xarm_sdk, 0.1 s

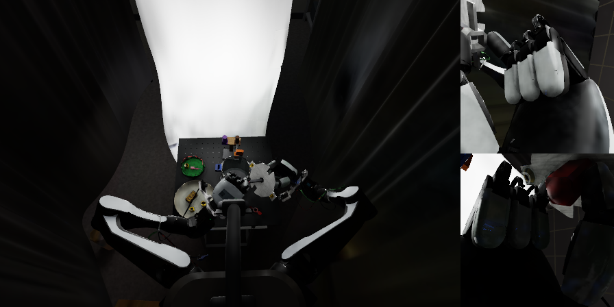R 352 -138 212, -35 77 53, -91 -42 0, 26, tips 40 97 68, 43 48 76, 23 76 1, 39 72 -12, 53 71 -25. L 306 -36 277, 35 -76 -55, 24 -50 83, 20, tips 34 -95 75, 36 -53 81, 15 -76 10, 31 -76 -4, 44 -76 -15. Camera -127 35 1157, 54 -3 -84, -4 -100 1
right.set_servo_cartesian([351.6, -138.3, 211.8, -0.5, 57.7, 114.2])
right.set_gripper_position(234)
right.move_thumb(39.6, 96.9, 68.4)
right.move_index(43.3, 47.6, 76.4)
right.move_middle(23.1, 75.8, 0.6)
right.move_ring(38.7, 72.2, -11.8)
right.move_little(53.3, 71.1, -24.9)
left.set_servo_cartesian([306.2, -36.1, 277.2, 123.7, 0.5, 25.0])
left.set_gripper_position(177)
left.move_thumb(33.7, -95.0, 74.6)
left.move_index(36.1, -52.8, 81.3)
left.move_middle(14.8, -76.5, 9.8)
left.move_ring(30.5, -76.3, -3.8)
left.move_little(43.9, -76.4, -14.7)

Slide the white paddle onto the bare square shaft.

right.set_servo_cartesian([351.7, -138.4, 211.6, -0.5, 57.8, 114.2])
right.set_gripper_position(0)
right.move_thumb(39.9, 96.9, 68.2)
right.move_index(43.3, 47.5, 76.5)
left.set_servo_cartesian([306.7, -37.1, 281.1, 123.0, 0.4, 24.9])
left.set_gripper_position(0)
left.move_thumb(33.7, -95.1, 74.6)
left.move_middle(14.8, -76.5, 9.9)
